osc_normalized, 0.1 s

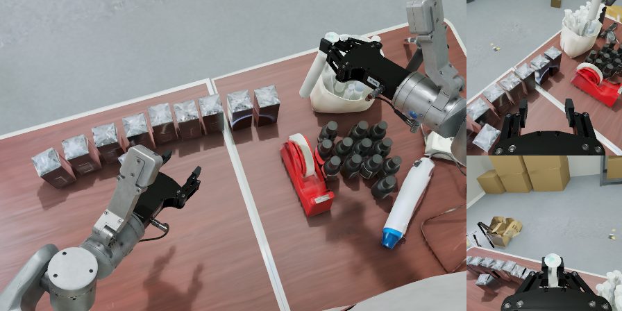R 484 -211 364, 86 43 -27, 36 -90 -25, 11. L 401 66 257, 59 -66 -46, -75 -66 0, 50. Camera 144 56 1012, 31 -10 -94, -31 -95 0

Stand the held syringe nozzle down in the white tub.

[0.017, -0.095, 0.011, -0.025, -0.012, -0.039, 1.00, -0.016, 0.016, 0.009, 0.000, 0.000, 0.000, -0.43]
